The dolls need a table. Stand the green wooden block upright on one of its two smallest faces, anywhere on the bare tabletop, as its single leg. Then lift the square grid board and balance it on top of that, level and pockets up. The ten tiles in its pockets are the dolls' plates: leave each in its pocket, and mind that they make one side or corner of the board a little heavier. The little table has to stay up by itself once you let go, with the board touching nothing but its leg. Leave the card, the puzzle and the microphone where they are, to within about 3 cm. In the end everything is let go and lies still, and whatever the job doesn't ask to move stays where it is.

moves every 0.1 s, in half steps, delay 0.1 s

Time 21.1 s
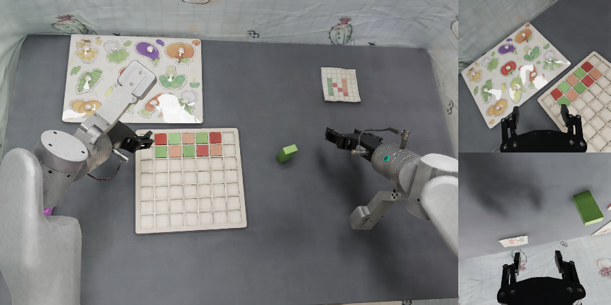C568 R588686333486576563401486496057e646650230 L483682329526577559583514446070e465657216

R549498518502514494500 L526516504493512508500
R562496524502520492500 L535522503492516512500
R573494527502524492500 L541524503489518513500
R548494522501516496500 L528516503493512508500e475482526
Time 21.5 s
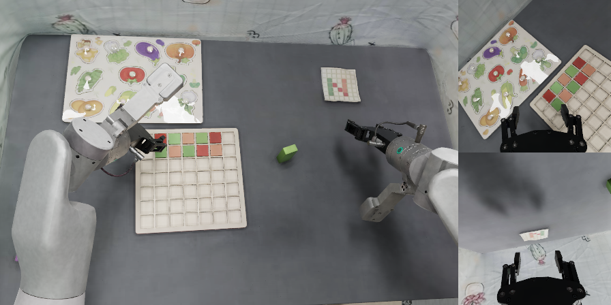C568 R599686336498576565401490508057e647650230 L489686330525582552576516437070e462655221

R548494522503514497500 L527514502493512508500e474480528
R561494526504518495500 L527522500492516512500
R575494528503522490500 L538522499489518513500
R550494520502516494500e488506505 L525514500493512510500
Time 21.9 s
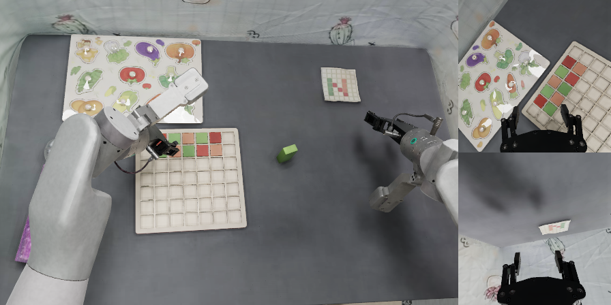C568 R610685341509575566402494520057e647650231 L496690330525586544568517428070e458652227

R548492522503516497500e486508506 L525512500493512508500
R560496523504520495500 L528520496490516512500
R571494527502524492500 L535522496489518513500e483470547
R544494520501514496500 L521512498493512508500e481474534
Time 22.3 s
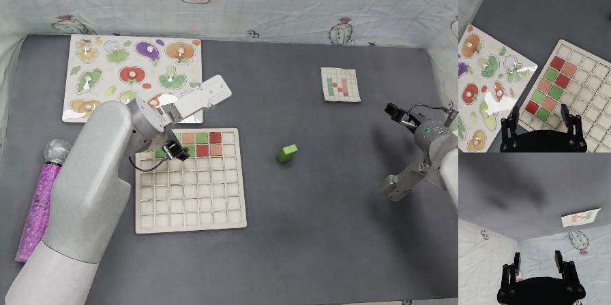C568 R622684345521573566406498533057e645650232 L502693329523590536558517421070e457649234

R539492521503512497500 L518514495491516514500
R552494521504516495500 L532522485486524517500
R539494515501512496500 L536520480483528520500
R512496508e482510503 L532516479483530520500e493452563
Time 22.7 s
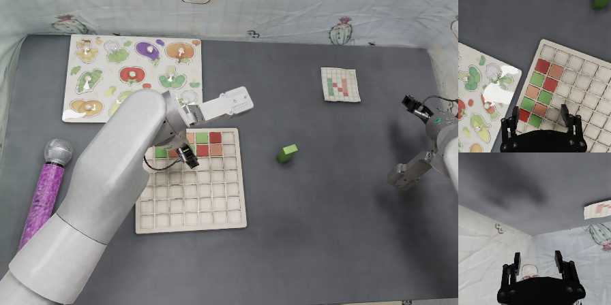C568 R631683349529571564409500542057e645650235 L508697326518595525545515412070e456643243

Re479512500 L523510474484530518500e489446560
R496502499 L508508475488528519500
L503504484492516512500
L503502484493514510500
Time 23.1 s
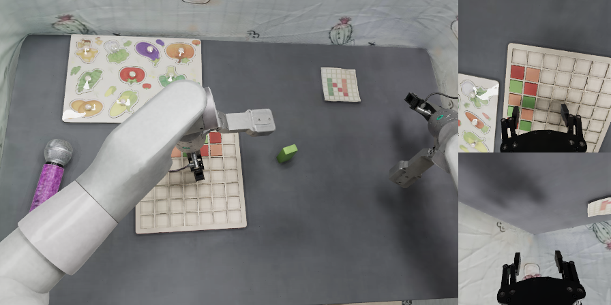C568 R632683349530571564410500543057e642652235 L512700321510599512526509404070e455635253

L500502481491516510500e493460529
L502500482491516508500e492458531
Re482512496 L492498491495512509500
Re478514495 L495500494496506505500
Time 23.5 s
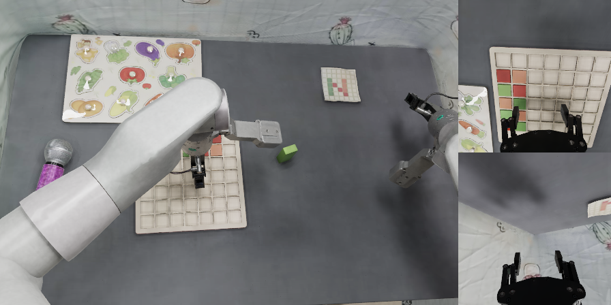C568 R632683349530571564410501543057e642652235 L513700317505600505515504401070e454629258

R496502501 L498500493496506505500
L499500489496508505500e496468520
L500500487494510505500e495462522
L492498493498508508500
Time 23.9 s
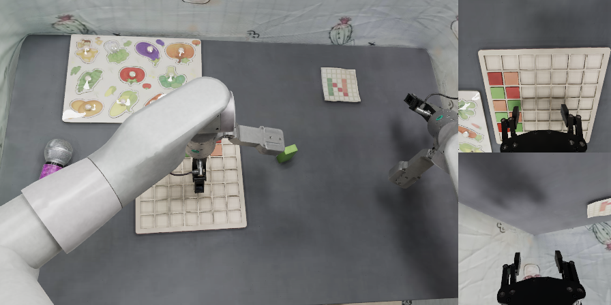C568 R632683349530571564410500543057e640653234 L513700314503600501510501401070e454625261

Re480512496 L495498496499504504500
Re480512496
R497504497 Le500488506
Le500488506
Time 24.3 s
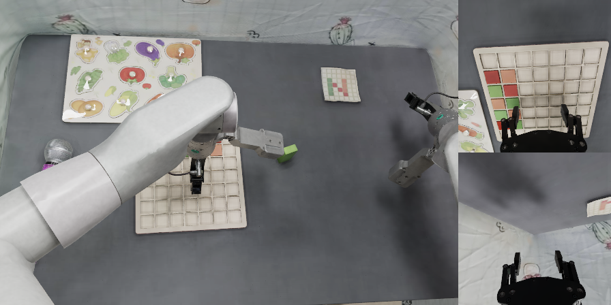C568 R632683349530571564410500543057e638654234 L512700313501600500508500400070e454622263

L497498503
hold
hold
hold
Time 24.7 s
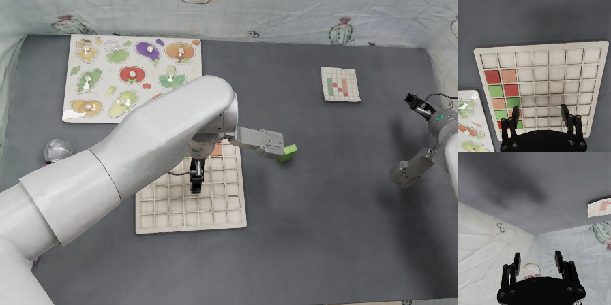C568 R632683349530571564410500543057e638654234 L512700314500600500507500400070e454621263

hold
hold
L495514496500500500494
L490526493500498500494
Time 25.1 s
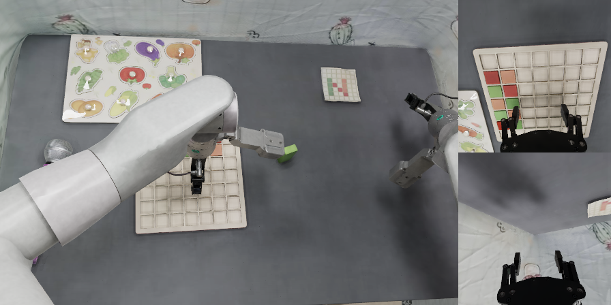C568 R632683349530571564410500543057e638655234 L512700313500600500507500400070e454621263

L490526491497498501488
L493520496498498499488e496488505
L497518497500500500488e496482507
L489514501501500503488
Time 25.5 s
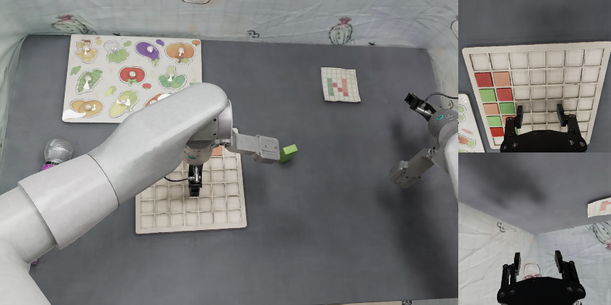C568 R632683349530571564410500543057e638655234 L511705312501600500509500400056e453622262

L494510498500500500490
L496510499500500500494
L498512499e500490506
L500510500e501486509
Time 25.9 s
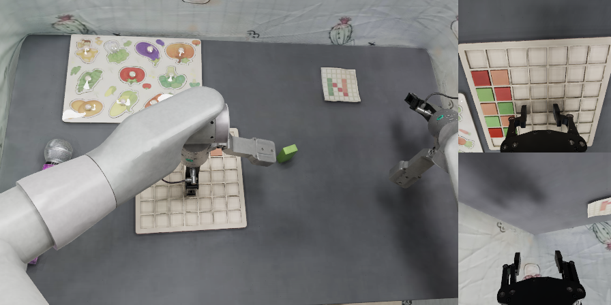C568 R632683349530571564410500543057e638655234 L510707312500600500509500400044e453621263

L497508503
L501510503
L502508501
L503504499500500500494
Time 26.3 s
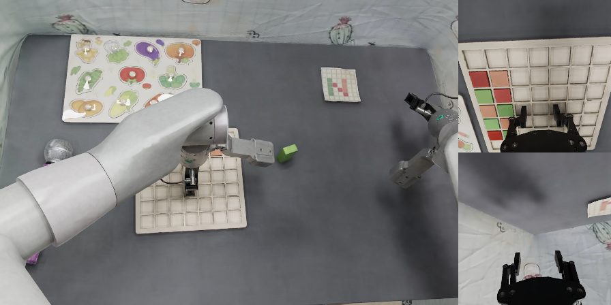C568 R632683349530571564410500543057e638655234 L510709312500600500509500400044e453619263

L501502498500500500494
L501502498500500500488
L501502498500500500488
L501502498500500500488
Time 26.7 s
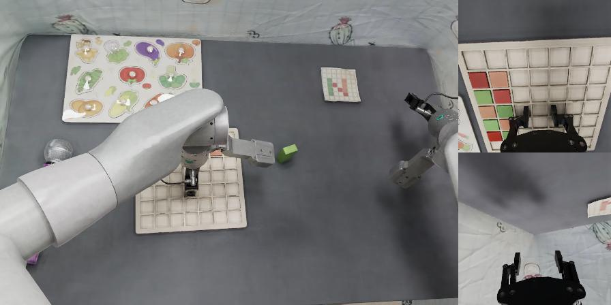C568 R632683349530571564410500543057e638655234 L510709312500600500509500400034e453620263

L500502500500500500488
L500502500500500500494
L500502500500500500494
L500502500500500500494
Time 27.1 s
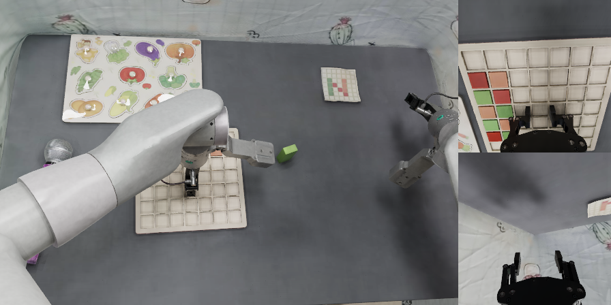C568 R632683349530571564410500543057e638655234 L510709312500600500509500400031e453620264

L500502500500500500504
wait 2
L506480502
L510460501
L525438508500502500500
L532430510500504500500
